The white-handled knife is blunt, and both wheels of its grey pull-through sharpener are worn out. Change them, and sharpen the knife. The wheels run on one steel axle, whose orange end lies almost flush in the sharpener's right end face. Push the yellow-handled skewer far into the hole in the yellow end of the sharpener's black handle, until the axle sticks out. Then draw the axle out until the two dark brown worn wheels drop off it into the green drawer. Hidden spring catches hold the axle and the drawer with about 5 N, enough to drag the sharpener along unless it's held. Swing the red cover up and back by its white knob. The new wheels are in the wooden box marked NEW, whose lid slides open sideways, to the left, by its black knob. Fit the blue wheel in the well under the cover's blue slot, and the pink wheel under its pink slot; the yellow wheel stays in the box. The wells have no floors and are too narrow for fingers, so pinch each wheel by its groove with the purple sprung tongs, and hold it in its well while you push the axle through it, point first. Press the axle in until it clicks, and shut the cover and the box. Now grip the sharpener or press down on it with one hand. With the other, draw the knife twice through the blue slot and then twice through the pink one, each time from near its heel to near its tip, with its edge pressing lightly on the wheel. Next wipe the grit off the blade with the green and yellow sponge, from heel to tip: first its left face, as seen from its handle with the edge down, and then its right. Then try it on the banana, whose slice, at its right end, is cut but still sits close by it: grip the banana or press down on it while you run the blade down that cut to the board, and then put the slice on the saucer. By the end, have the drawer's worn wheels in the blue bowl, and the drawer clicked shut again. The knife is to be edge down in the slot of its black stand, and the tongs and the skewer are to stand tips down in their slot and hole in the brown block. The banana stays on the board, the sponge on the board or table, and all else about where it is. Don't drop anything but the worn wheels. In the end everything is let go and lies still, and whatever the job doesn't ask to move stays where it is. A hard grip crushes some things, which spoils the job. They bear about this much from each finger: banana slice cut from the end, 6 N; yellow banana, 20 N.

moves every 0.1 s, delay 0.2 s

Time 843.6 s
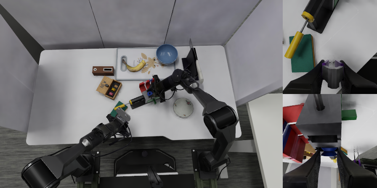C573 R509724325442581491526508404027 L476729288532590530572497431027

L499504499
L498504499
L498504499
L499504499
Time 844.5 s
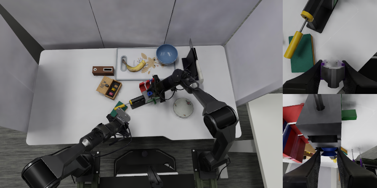C573 R509723325442581491525508404027 L476729288532590530572497431032

R503472496502498498500 L498497498
R505470491503496496500 L499491498
R507481481506491489500 L498483498
R508492472509487484500 L499476500
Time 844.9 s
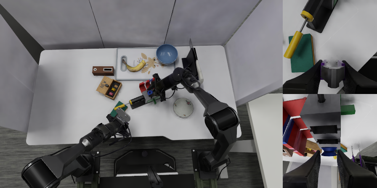C573 R509717324444582492526508404027 L476729288532590530572497431032

R511502468512485480500 L500476500
R514509467513484478500 L499478500
R516512473514483479500 L499487500
R517511478516483479500 L499493500
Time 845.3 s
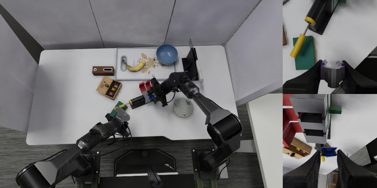C573 R511716313461592492544511411027 L476722288532590530572497431032

R517510483517482480500 L499497500
R516509486517482481500 L500497501
R514509491517481482500 L500498501
R513508493518481483500 L500498501
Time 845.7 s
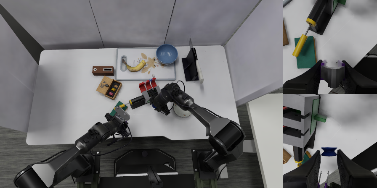C573 R516721305485599503567512427027 L476720287532590529572497431032

R510507496518480484500 L500498501
R508506497518479485500 L500498501
R505506499517478486500 L500498501
R502505500517477487500 L500498501
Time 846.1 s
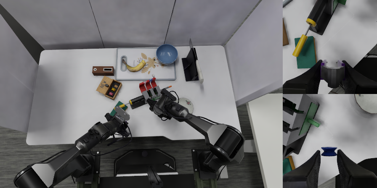C573 R519725301501598519584510447027 L476720287532590529572497431032

R499506501516478488500 L500498501
R497507501515478489500 L500498501
R496512501513481491500
R496517501511484492500
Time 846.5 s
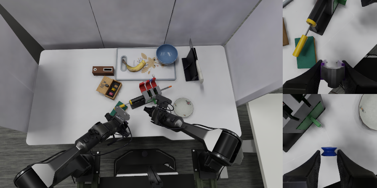C573 R518727300506594533594506467027 L476720288532590529572497431032

R497523502507489495500
R498527503505493497500
R499526503503496498500
R499524503
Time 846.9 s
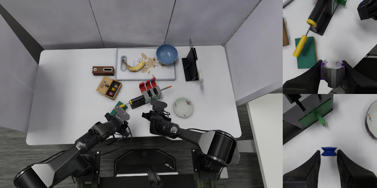C573 R517734299507590542598502481027 L476720288532590529572497431032

R499515502
R500507502
R500502502
R501501502
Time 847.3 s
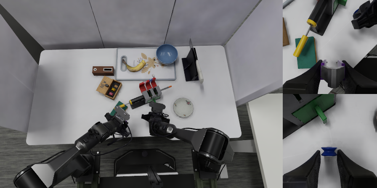C573 R517740299506590543598502482027 L476720288532590529572497431032

R501501502
R501501502
R501501502
R501501502
R501501502
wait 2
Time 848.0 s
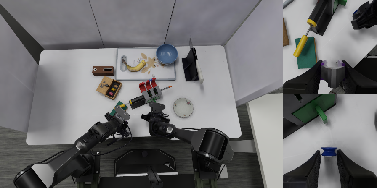C573 R517740300506590544599502483027 L476720288532590529572497431032

hold
hold
R500505500501500500500
R500509500503500500500
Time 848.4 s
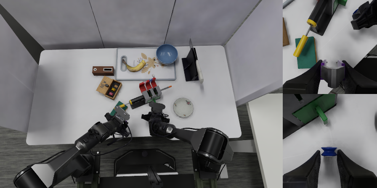C573 R517740300506590544599501484027 L476720288532590529572497431032

R500512501503500500500
R499512501503499500500
R498509501
R499508500
